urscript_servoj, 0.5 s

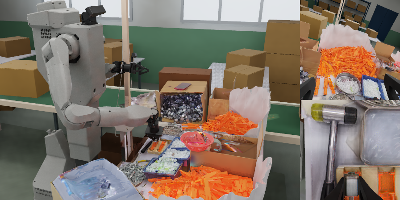R joints -39 -37 66 90 0 -35 57, 528 -40 32, -1 41 -91, 100 3 0, 19. L joints -42 4 2 -155 26 20 -10, 359 222 389, 100 -1 0, -1 -94 34, 89. Camera 1044 -1597 886, -32 88 -34, 94 34 0
servoj([-0.6867, -0.6501, 1.1568, 1.5674, 0.0016, -0.6055, 0.9937]) # right
rq_move(201) # right
servoj([-0.7352, 0.0659, 0.0333, -2.6982, 0.4462, 0.3560, -0.1729]) # left
rq_move(2) # left

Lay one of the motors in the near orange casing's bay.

servoj([-0.6866, -0.6486, 1.1564, 1.5672, 0.0048, -0.6055, 0.9896]) # right
rq_move(168) # right
